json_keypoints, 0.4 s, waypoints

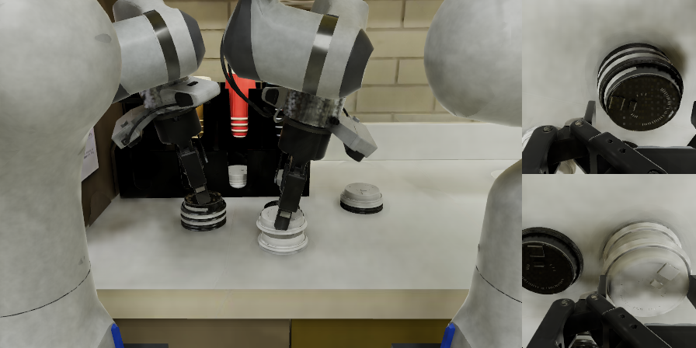R 319 -12 49, 2 24 -97, -100 9 0, 75. L 402 134 56, 7 -23 -97, 97 26 0, 87. Camera -322 14 352, 94 1 -34, 1 -100 -1
{"right": {"points": [316.6, -40.4, 165.1, 365.9, -16.1, 48.3, 271.5, -7.5, 48.8]}, "left": {"points": [394.2, 162.3, 172.2, 453.7, 148.3, 55.9, 350.5, 120.4, 55.6]}}

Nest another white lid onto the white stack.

{"right": {"points": [319.1, -40.2, 151.0, 349.0, -14.2, 34.3, 293.6, -9.1, 34.5]}, "left": {"points": [397.1, 161.3, 157.6, 456.3, 147.0, 41.0, 352.4, 119.0, 41.4]}}
